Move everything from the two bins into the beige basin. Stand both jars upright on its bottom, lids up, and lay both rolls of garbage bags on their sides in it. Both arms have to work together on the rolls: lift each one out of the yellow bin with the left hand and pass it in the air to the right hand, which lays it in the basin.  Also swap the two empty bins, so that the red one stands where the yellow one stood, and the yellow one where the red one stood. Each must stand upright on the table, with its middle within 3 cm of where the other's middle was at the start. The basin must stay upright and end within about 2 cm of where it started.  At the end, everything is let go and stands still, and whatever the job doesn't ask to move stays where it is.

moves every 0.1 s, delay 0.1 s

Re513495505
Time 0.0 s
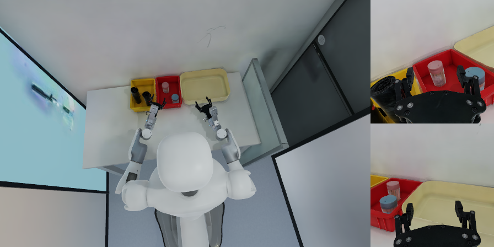C568 R523771402458495590591494542070e580779267 L451768406526494596595522476070e413777265

Re526489510
Re531486513
R498500499e530484515
R498500500e529482516
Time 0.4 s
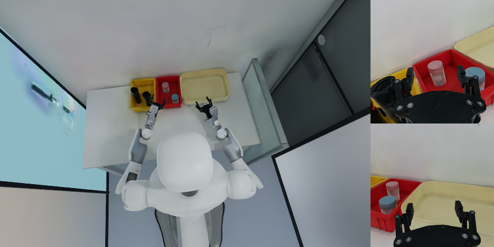C568 R523771402458495591591494541070e588775271 L451768406526494596595522476070e413777265

R498500500e527481517
R498500500e525480518
R498501499e524478519
R498501500e522477520
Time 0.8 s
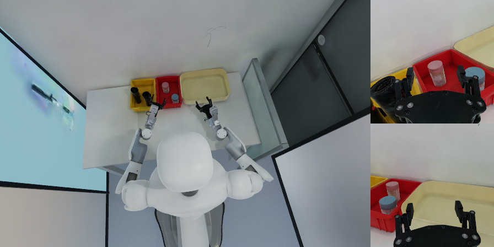C568 R523771402458495591591495541070e599767278 L451768406526494596595522476070e413777265

Re520476521
Re518475522
Re516474522
Re513474523
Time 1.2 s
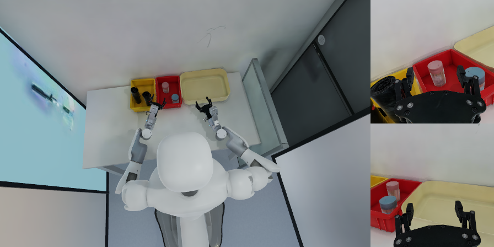C568 R523771402458495591591495542070e606758287 L451768406526494596595522476070e413777265

Re508482516
hold
hold
hold
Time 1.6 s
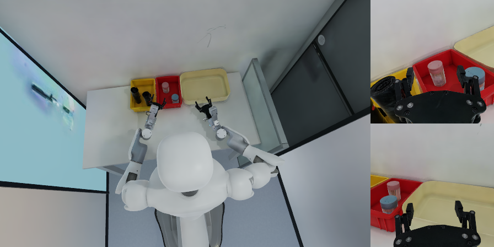C568 R522771402457495590590494542070e609752292 L451768406526494596595522476070e413777265

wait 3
L498492492
L495484484499499500500
L489484483495495498500
L487487486492493497500
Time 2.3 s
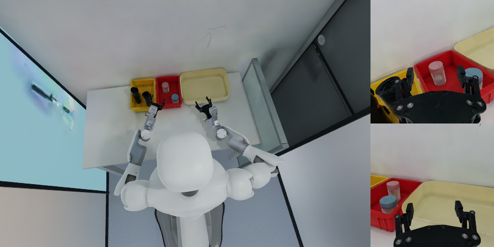C568 R523771402458495590591494542070e609752292 L450765402524496597595521478070e412777263

L486493492490490496500
L483498498488488496500
L486500500487488495500
L485498501487488495500
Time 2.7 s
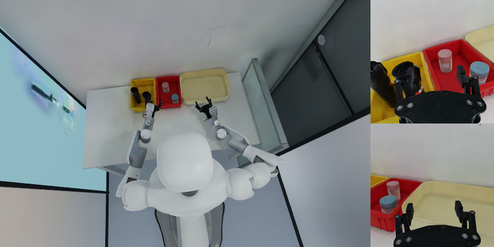C568 R523771402458495590591494542070e609752292 L444764399509512599599513490070e415778261

L485497501488488494500
L485496502489489495500
L492496502493493496500
L493496502495494497500
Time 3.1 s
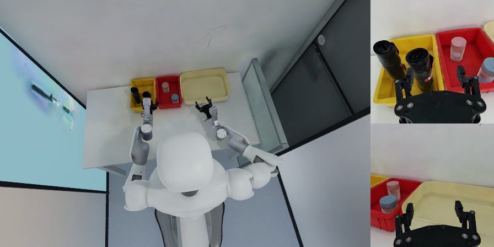C568 R523771402458495590591494542070e609752292 L437765399494530595600505504070e423780267

L492500500494494497500
L492498501494494497500
L493498501494494498500
L494498502495494498500
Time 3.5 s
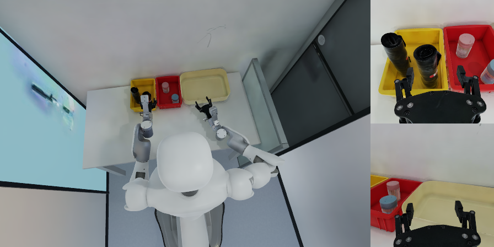C568 R523771402458495590591494542070e609752292 L434765399487538591599503513070e429781272

L494499502495495497500e507497514
L494500501495496497500e503496513
L495498501497497499500
hold
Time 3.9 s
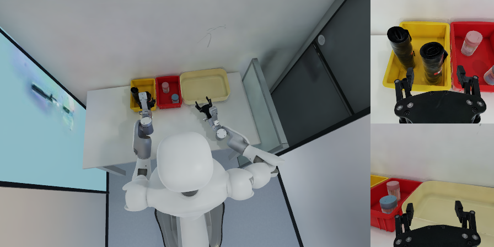C568 R523771402458495590591494542070e609752292 L432765399483545587598500519070e432780277

hold
hold
hold
L499507508
L498513516
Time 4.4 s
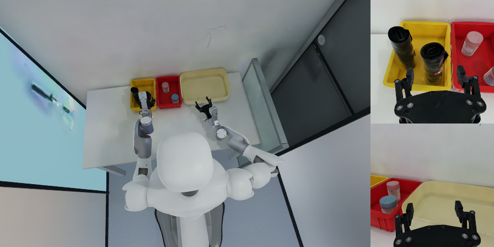C568 R523771402458495590591494542070e609752292 L432765400482546587598500520070e433779278

L497517519
L496515518e483494507
L497510511e483495505
L496506509
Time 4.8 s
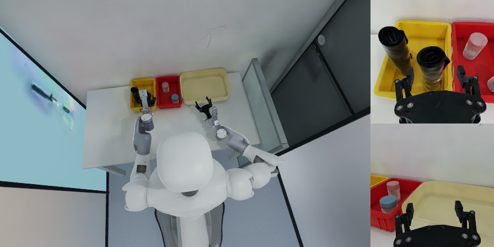C568 R523771402458495590591494542070e609752292 L431771407483546587598499520070e430778280

L498506510
L498505507
L498505506
L499505507
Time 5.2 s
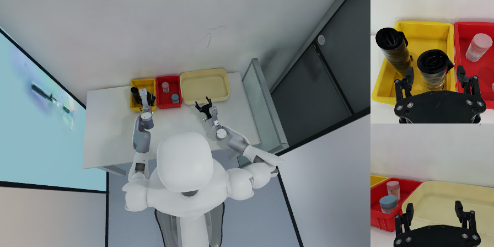C568 R523771402458495590591494542070e609752292 L430774410483546587598499520070e427777282

L498505507e491496503
L498503505e490496503
L497502505
L499503506
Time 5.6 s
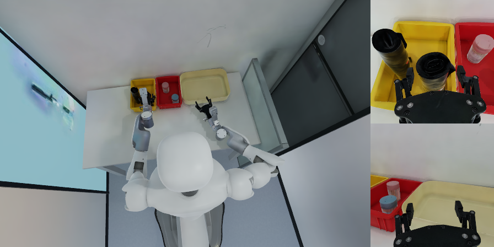C568 R523771402458495590591494542070e609752292 L429775412483546587598499520070e425776283

L499504506
L498503503501500501460
L498501501501500501460
L499501500500500501460
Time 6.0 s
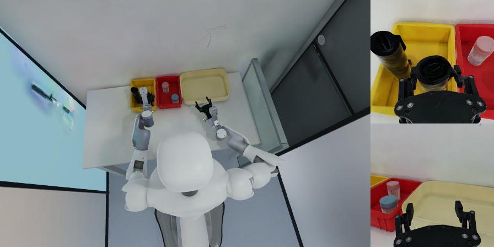C568 R523771402458495590591494542070e609752292 L429776414482545587598500520057e425775284

L500501499499500501460
L500501499500500500460
L500501500500500500460
hold
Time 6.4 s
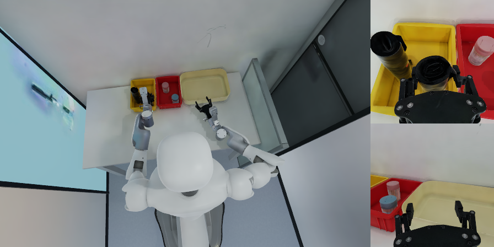C568 R523771402458495590591494542070e609752292 L429776414482545587598500520055e425775285

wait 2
L500488499
L500476499
L500462501
L500458502
L501459502
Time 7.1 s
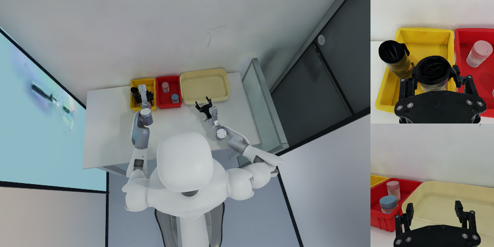C568 R523771402458495590591494542070e609752292 L429768414482547587598501520055e425773288

L505462502502502496490e497490515
L509463501502504493490e495489514
L511474501503505491490
L517485502504507487490
